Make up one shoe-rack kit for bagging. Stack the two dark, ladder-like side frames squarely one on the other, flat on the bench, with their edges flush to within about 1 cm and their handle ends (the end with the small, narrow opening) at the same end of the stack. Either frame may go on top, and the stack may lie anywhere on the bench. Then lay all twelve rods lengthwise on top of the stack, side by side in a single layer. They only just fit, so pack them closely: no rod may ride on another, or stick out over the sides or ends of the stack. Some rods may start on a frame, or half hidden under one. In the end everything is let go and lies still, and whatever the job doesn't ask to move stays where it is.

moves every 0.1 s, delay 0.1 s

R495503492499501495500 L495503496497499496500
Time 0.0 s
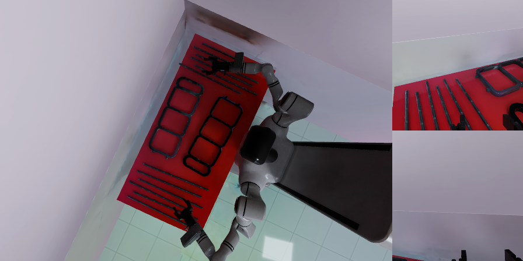C588 R510784354405526515516504599064e613776298 L477786167445558559572498569065e555765146

R490506484497501489500 L489505491494497492500
R482509470497501482495e494498517 L479508485490496488490
R477513462496502476495e477498530 L473511480487495485490
R473512457498502472492 L466512475484493483485
R470512454497503471494 L461512472482492481490
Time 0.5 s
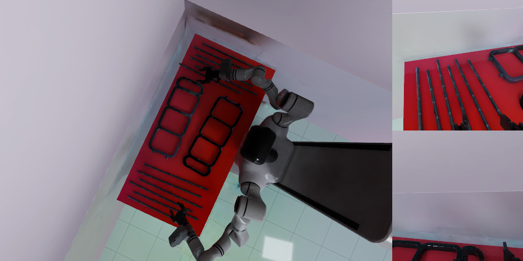C588 R502791339418556514524510597059e605774304 L469792159456578544564493577055e544758140

R467509449497502473492e408474527 L459511471483492483485
R467511447496502474495e411463515 L459510471483491484490
R467510451497503476493 L462509475486491487487
R467510448497503477495 L464505480490493492492
R469510447497502481493 L473504485494495495492
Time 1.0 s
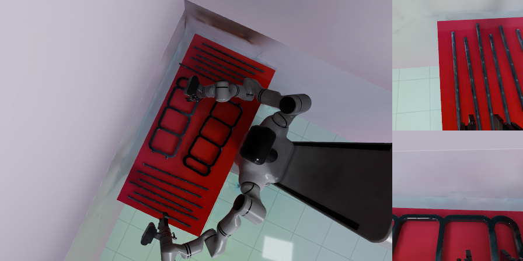C588 R487799314457589512536504593049e563760311 L451800144479597514548497588034e517743139

R472508451497502484495e452449476 L480502491496497498500
R479506464498502490500e468457484 L488500497
R482500477500501496500 L495498501
R491501490 L498498501
R497499495 L498498501
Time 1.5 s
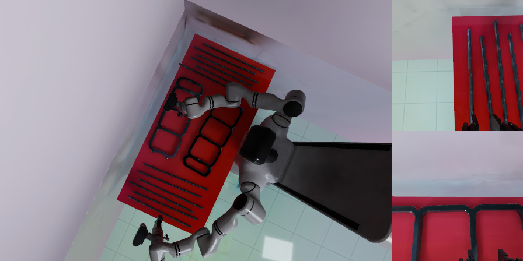C588 R476804296477597510540500592044e543741300 L445802140482598509544500590028e509737142

hold
L498499501
hold
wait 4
R500511500 L501511499
R501521500 L501523498
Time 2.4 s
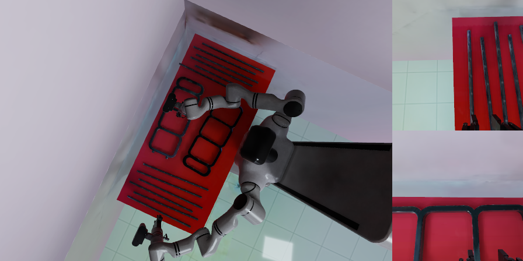C588 R476804295477597510540500592044e543741299 L444802140481598509544500590028e509738143

R504537502 L505542497
R503546502 L507554494
R504544501e506510503 L508552495
R502536500e503504503 L506543496
R499523502 L505530497
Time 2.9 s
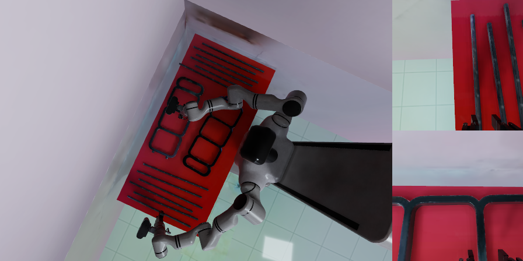C588 R477823295477597510540500592044e546747299 L445822140481598509545500590028e511745145

R500516502 L504520499
R499508499 L501509500
R500503500 L501503501
hold
hold
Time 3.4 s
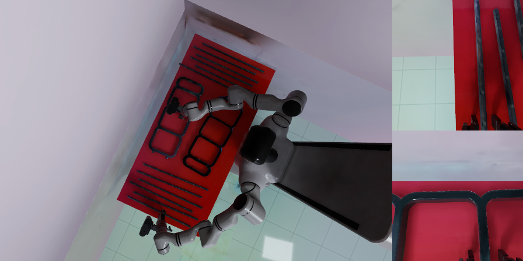C588 R477829295477597510541500591044e547748299 L446829139482598509544500590028e511747147

hold
L500502501
L500503501
L500503501
L500503500
L500503500
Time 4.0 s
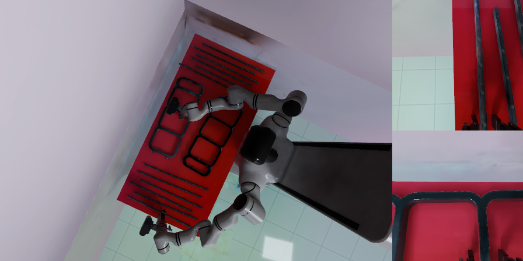C588 R477829295477597510540500592044e546748299 L446830139482598509544500590028e511747147

L500503500
L500503500
L500503500
L501504500
L500504500
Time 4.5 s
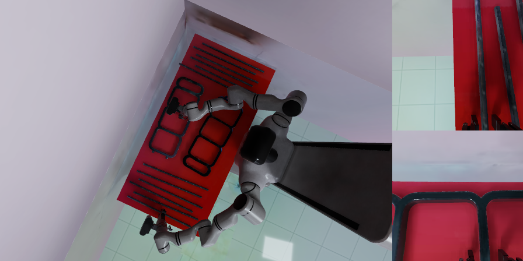C588 R477829295477597510540500592044e546748299 L446832139482598509544500590028e511747148

L501504500
L500503500
L500503501
L500500500
L500500500
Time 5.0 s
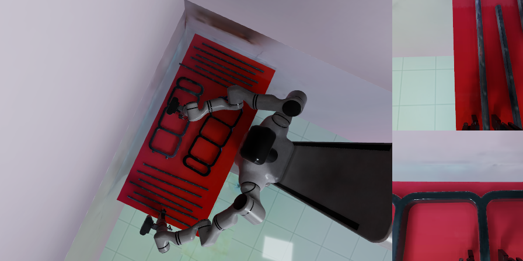C588 R477829295477597510540500592044e546748299 L445832139482598509544500590028e510747148

hold
hold
hold
R500501500
R500502500
R500503500
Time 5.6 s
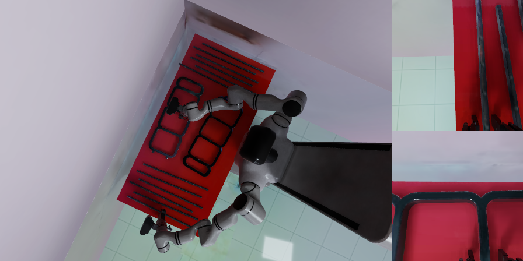C588 R477829295477597510540500592044e546748299 L445832139482598509544500590028e510747148

R500503500
R500503500
R500503500e498496505
R500503500e498495505
R499501501
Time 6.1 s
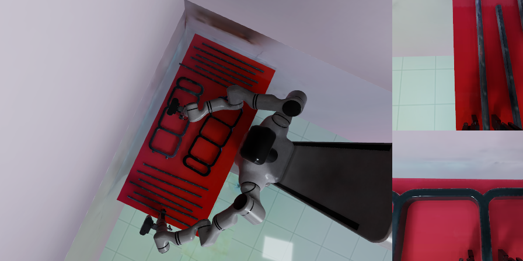C588 R477831295477597510539499592044e546748299 L445832139482598509544500590028e510747148

R499502501
R500503501
R500500500
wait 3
R500499500
R500498499
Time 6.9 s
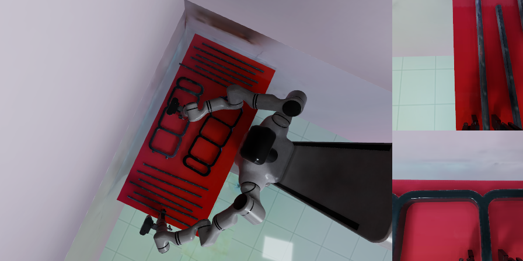C588 R476831295477597510540500592044e546747300 L445832139482598509544500590028e510747148

R500498500500501500460 L500500500500500500473
R499498500500501500460 L500500500500500500473
R499498500500500500470 L500500500500500500485
R499499500500500500485 L500500500500500500490
R499499500500500500485 L500500500500500500490
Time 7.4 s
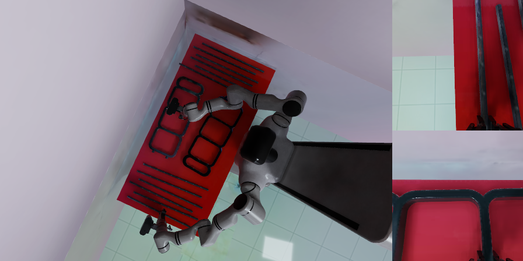C588 R477831295478597511540499591015e546747299 L445833139482598509544500590011e510747148

R499499500499500500485 L500500500500500500490
R499488500 L500485500
R500478500 L500471500
R504470499500495501490 L501453496
R510468499501491501490 L505442494
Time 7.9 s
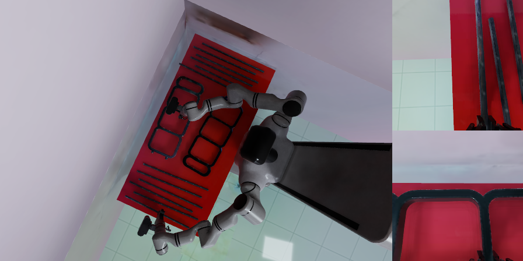C588 R477825294477597509539500592015e546746302 L444823141482598509545500589011e510745147

R517482498501484500490e510502526 L503448494
R522496496500479499490e515506528 L503461493
R527501494500476499490 L503481495
R527500493500474500490 L500493498
R525501491500473500490
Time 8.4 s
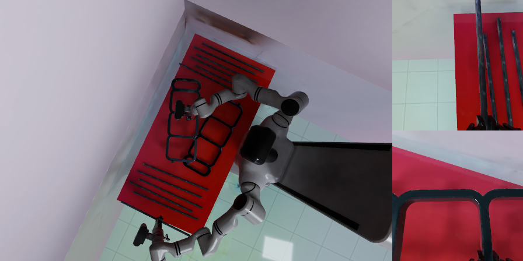C588 R487818291475597501502500600015e552749313 L445804139482598508544500590011e509738142

R522501492500473500490
R518500490500472500490
R514500491500472500490
R508499491500472500490
R504499492500473500490
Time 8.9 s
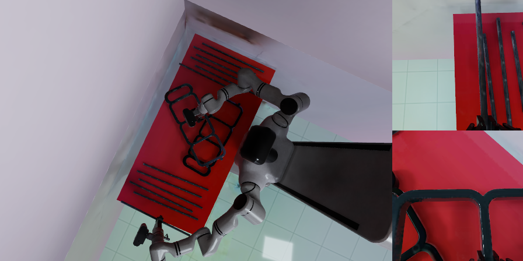C588 R497818285479597488450500586015e558750321 L446804139482598509544500590011e509738142

R499499492500473500490
R497499492499473500490
R495499492499473500490
R494499492500473500490
R494498489500472500490
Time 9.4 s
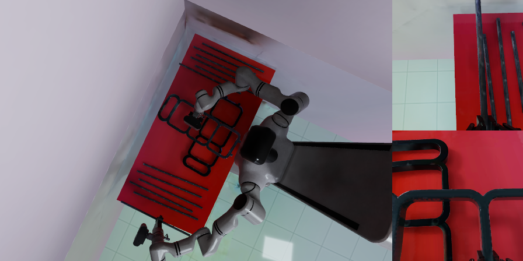C588 R497819281488597479413500549015e554745320 L445804139482598509544500590011e509738142

R495499487500472500490
R497499485500473500490
R499499484500472500490
R503499483499472499490
R506499482500472499490
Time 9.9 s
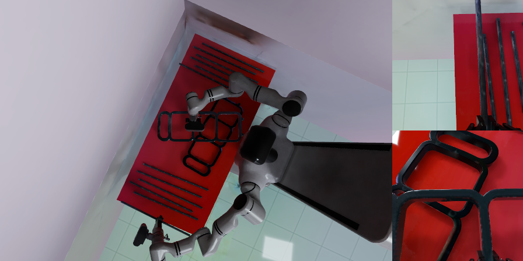C588 R495818275500597475400499496015e545738311 L445804139482598509544500590011e509738142

R509499481500472500490
R512499480500471500490
R514500481500472499490
R515500479500472499490
R516500481500473499490
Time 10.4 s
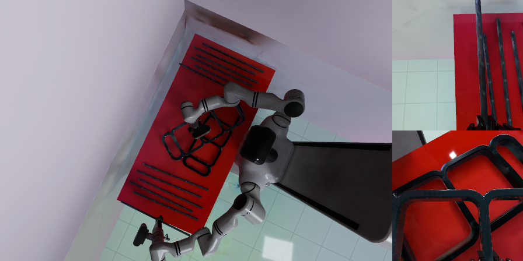C588 R501818266513597479416499446015e540734299 L445804139482598509544500590011e509738142

R517500482501474499490
R515500485501478500490
R513500487500481500490
R510500493500485500490
R508500494501489499490
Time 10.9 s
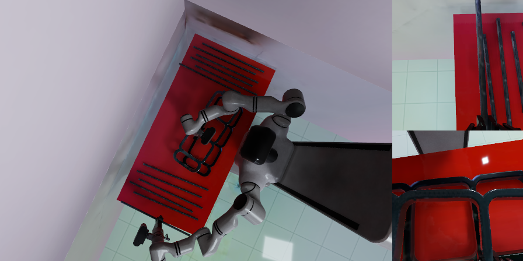C588 R508818258520597486445499416015e539733291 L445804139482598509544500590011e509738142

R504500497501495499490
R502500498
hold
hold
R510502495499500501490
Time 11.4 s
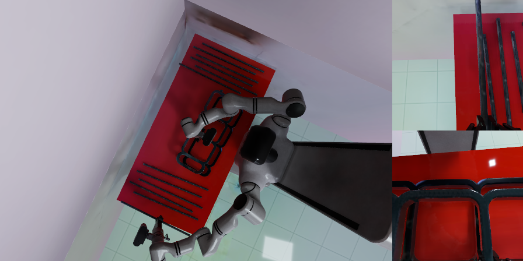C588 R509818257522597488451500413015e539733290 L445804139482598509544500590011e509738142

R519504489497500502490
R522507490496500501490
R520508491497501501490
R512509495
R504510499e501500504
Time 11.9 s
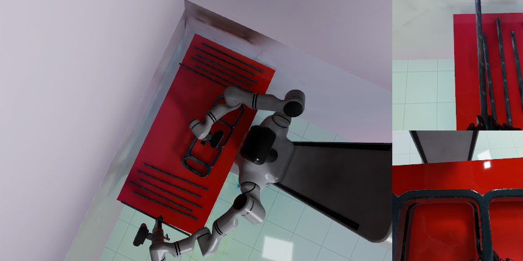C588 R518821252519597483450495414015e542741298 L445804139482598509544500590011e509738142

R500508500e498496502
R498504500
R498502500500501500521
R499501499500500500521
R500501499500500500517
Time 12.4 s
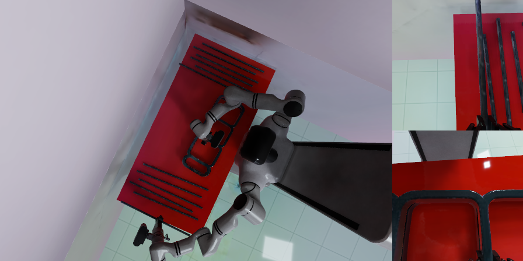C588 R518824252519597483450495414024e542741299 L445804139482598509544500590011e509738142

hold
hold
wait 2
R500489500
R500477500
R499465503500501501500 L508500512500505500490
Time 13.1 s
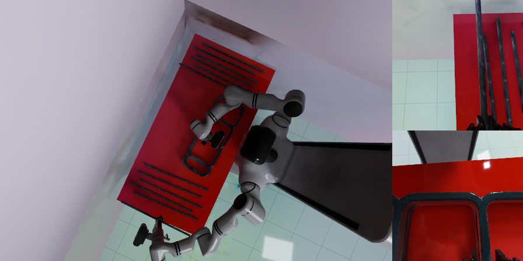C588 R518821251519597483449495414034e542740300 L445804139482598509544500590011e510739142

R500460506500502501500 L516500523500510500490
R503474520501511501500 L531505538500516499490
R507490532501519502500e515500543 L540505548500520499490
R511497543502525502500e525506552 L544506553500522498490
R511497547502528502500 L543506552500522498490
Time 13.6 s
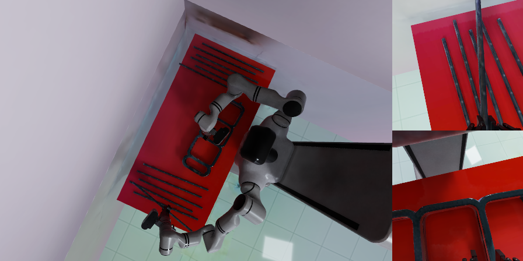C588 R521809260514597481432495427034e546736313 L457803158483598513567502575011e516747142

R511499549502528502500 L542505554501523499490
R512499550502529502500 L543504555500523499490e508509502
R513498549503529501500 L543504555500523499490e503503501
R513498549503529501500 L540502552500523499490
R513499549503528501500 L539502553500523499490
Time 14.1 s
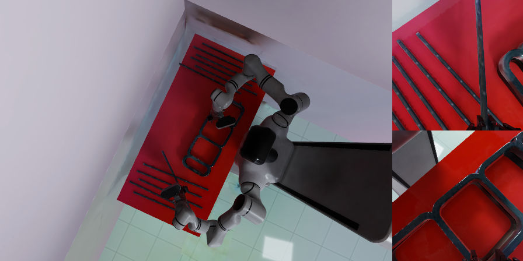C588 R528808283500598480404495472034e564739334 L479805186491598518591501541011e519753146

R513499550503528500500 L538500559501524500490
R513498549503529500500 L539500559501524500490e478498521
R514498549504529500500 L539500559501525501490e473493525
R515499549503529499500 L536498557500525501490
R515499548503529499500e536500508 L537498559501524501490
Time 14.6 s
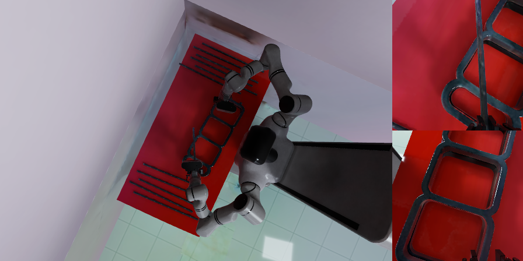C588 R534807307491599487403495526034e584739345 L500806214501598519600499500011e510755158

R515499548503529499496e533499506 L538499560501525501490e475494553
R516499547503528499500 L539499559501525500490e477488556
R516498548503529498500 L536506557501522501490
R515498547503529498500 L536515554501519501490
R515498548502529498500 L529518542501514500490
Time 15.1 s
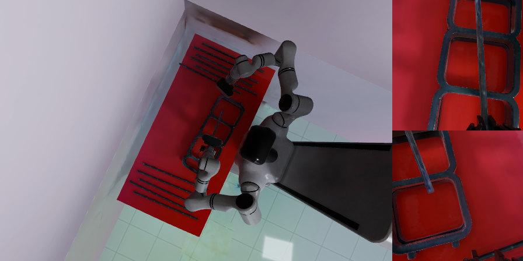C588 R541806331489599497430494572031e599737348 L519808243508598517592500460011e501754184

R516498548502529498500 L521518531501509500490
R516498547502529497500 L510511515501504500490
R515497546502528497500 L504502506
R515497547501529497500 Le495494501
R515497547501529498500 Le495494500
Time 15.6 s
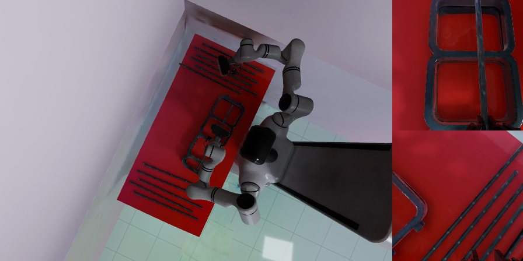C588 R549805355493600504477495597031e605733349 L527814253510598517587500451011e504756194

R515497546501529498500
R514496546501528497500
R511496542501526498495
R509496538500524498495
R507497529500518499500
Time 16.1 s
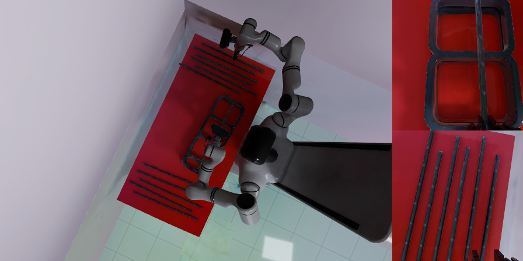C588 R556804378501600506529494596029e602730350 L526814253510598517587500450011e503754194

R504497521501512500500
R502498510500506500500
R500498504
R499498501
hold
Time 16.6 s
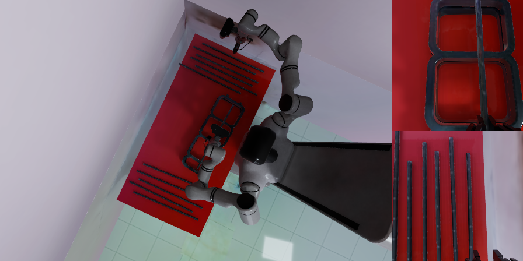C588 R558804385502600505543494590027e598728350 L526814253510598517587500450011e502754194

hold
R499510500
R499522499
R499540498
R499552498
R499549496
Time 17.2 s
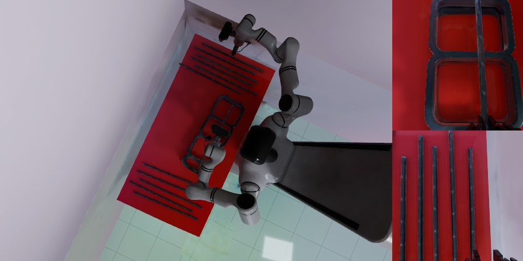C588 R557815385502600506543494590027e597733349 L526814253510598517587500450011e502754194

R499541496498500500500
R499528498 L499505501
R498518498 L497510502
R497510499500500501491 L498511501
R500506500500500500491 L500511499
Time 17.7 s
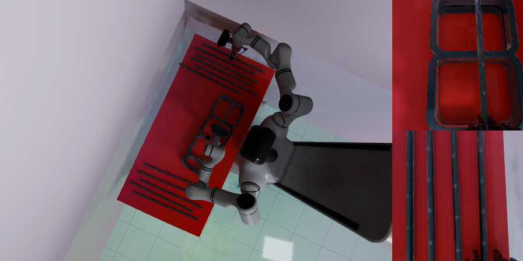C588 R557831384502600504543495590026e594740346 L525816254509598517586501450011e503754193

R501503500500500500495 L501507499e499499498
L501503499e498498499
hold
hold
hold
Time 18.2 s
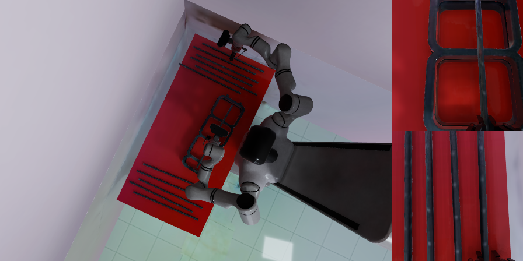C588 R558832384502600504544495590019e594741346 L526819254510598517587500450011e503755192

L500501500
L500502500
L500503499
L500503499
L500503499
L500504499
L501505499
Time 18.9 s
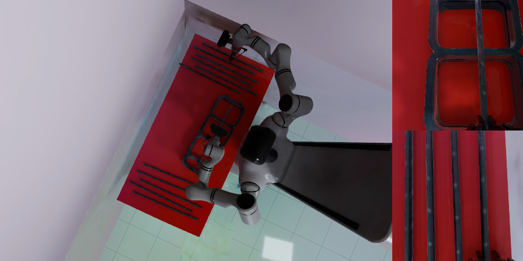C588 R557832384502600504543495590019e594741346 L525819254509598518587501450011e503755192

L501504498
L500500500
hold
L500499499
hold
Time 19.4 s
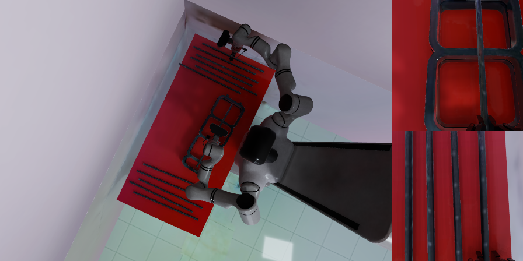C588 R557832384502600504544495590019e594741346 L525820254510598518587500450011e503755192

hold
hold
hold
R500500500500500500480 L500499500500501501514
R500500500500500500480 L500499500501500501508
R500500500500500500489 L500500500500500500505
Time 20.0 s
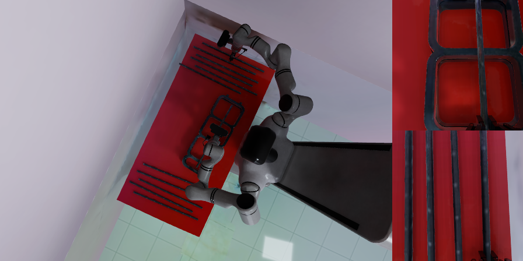C588 R557832384502600504544495590011e594741346 L525819254509598518587501450016e503755192

R500500500500500500489
R500500500500500500489
hold
R500487500 L501493500
R500474500 L500486500
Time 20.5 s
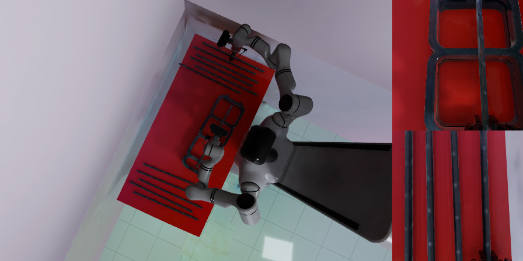C588 R557831384502600504544495590011e594740346 L525819254510598517587500450019e502755192

R498456496501497500490 L492480491500496501500
R498444489501495500490 L485478480499491501500
R493457472500489500490 L472488461498483501500
R492475458500484499490 L463498447497476501500
R488490445499480499490 L458503439496473500500
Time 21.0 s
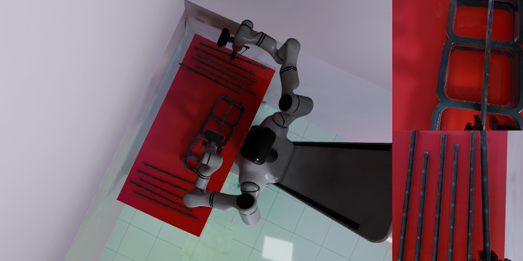C588 R554811375501600505533495594011e600734349 L517810244505598518594501466019e500752184

R486497442499479500490 L459503439496473500500
R485502438498478500490 L460503438496473500500
R485502437499478499490 L461502438496473499500
R482501436499477500490 L461502438496473498500
R481500437499477500490 L462502439496473498500
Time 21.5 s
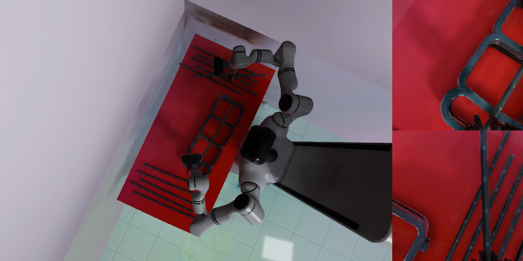C588 R546810344500600504495496600011e596738347 L496811214497599513599501514019e506749156

R482500438499477500490 L463502439496473498505
R481500437499477500490 L463502440497474498505
R482500437499477500490 L463501440497474498500e512493482
R481500436499476500490 L463501440497473498500e507493489
R481500436499477500490 L464502440497473497500
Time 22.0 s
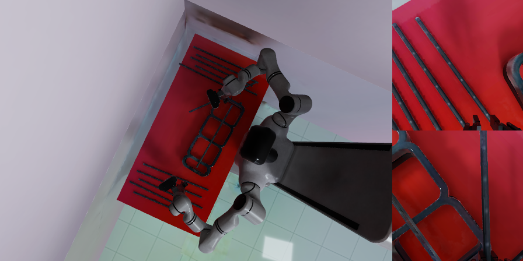C588 R537810311499600502455498589011e577743340 L475811184496600506582500558023e512743143

R481500435499477500490 L462501441497474498500
R482500436500477499490 L462499444498475498500
R483499436500477499490e455491459 L461497449499476498500
R483502437499479500490e461490457 L468497461499481499500
R483504437499480500490 L475497474499487500500
